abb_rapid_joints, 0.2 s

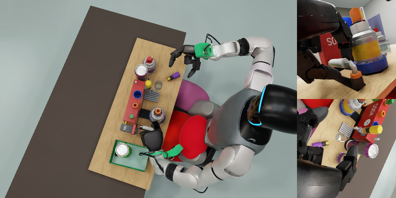R joints 6 -69 3 -35 60 37 -22, 271 -144 216, 18 85 -50, 98 -19 3, 75, tips -3 40 135, -6 127 129, -42 41 60. L joints -22 33 -31 46 87 -36 66, 298 103 43, 47 -38 -79, -12 86 -49, 21, tips 5 -71 129, 1 -101 124, -42 -41 59. Camera 259 236 1110, 9 -24 -97, -93 -36 0
T_ROB_R: MoveAbsJ [5.7,-69.0,2.5,-35.1,60.3,37.2,-21.7], vmax, fine, tool0;
T_ROB_R: g_MoveTo 74.8;
T_ROB_R: Set_thumb [-3.4,40.4,135.4];
T_ROB_R: Set_index [-5.7,126.8,128.5];
T_ROB_R: Set_middle [-42.2,41.3,59.8];
T_ROB_L: MoveAbsJ [-21.9,33.0,-31.2,45.7,86.9,-36.2,66.4], vmax, fine, tool0;
T_ROB_L: g_MoveTo 21.0;
T_ROB_L: Set_thumb [5.0,-71.0,128.8];
T_ROB_L: Set_index [1.4,-100.5,124.4];
T_ROB_L: Set_middle [-42.4,-40.7,59.1];

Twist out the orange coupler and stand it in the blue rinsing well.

T_ROB_R: MoveAbsJ [-6.8,-58.6,17.6,-44.6,60.7,48.0,-37.5], vmax, fine, tool0;
T_ROB_R: g_MoveTo 83.0;
T_ROB_R: Set_index [-5.8,127.2,128.5];
T_ROB_R: Set_middle [-42.2,41.3,59.7];
T_ROB_L: MoveAbsJ [-22.1,33.1,-31.0,45.6,86.8,-36.2,66.7], vmax, fine, tool0;
T_ROB_L: g_MoveTo 31.5;
T_ROB_L: Set_thumb [4.7,-69.6,129.2];
